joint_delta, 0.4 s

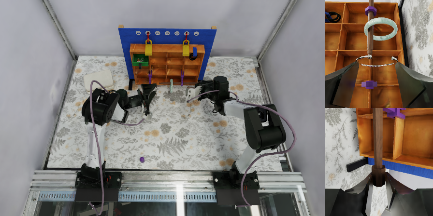R joints 13 100 49 22 -18 -83, 465 -179 115, 74 49 -46, 53 0 85, 21. L joints -15 129 48 82 55 88, 436 65 98, 33 -95 -2, -2 2 -100, 65. Camera -176 25 981, 50 0 -87, 0 -100 0

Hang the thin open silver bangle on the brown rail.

R500500500500500500488 L502497517504502500488
